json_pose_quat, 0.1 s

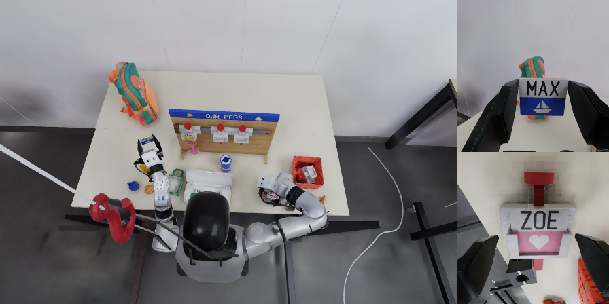R 226 -242 42, 0 1 -100, 96 -28 0, 79. L 346 271 258, 88 41 23, 42 -91 0, 47. Camera -107 -45 1069, 46 1 -89, 4 -100 1
{"right": {"position": [0.226, -0.242, 0.042], "rotation": [0.005, -0.800, -0.600, -0.002], "gripper": 0.079}, "left": {"position": [0.346, 0.271, 0.258], "rotation": [0.168, -0.605, -0.134, -0.767], "gripper": 0.047}}

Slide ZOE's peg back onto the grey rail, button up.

{"right": {"position": [0.225, -0.241, 0.034], "rotation": [0.006, -0.800, -0.600, 0.000], "gripper": 0.080}, "left": {"gripper": 0.002}}
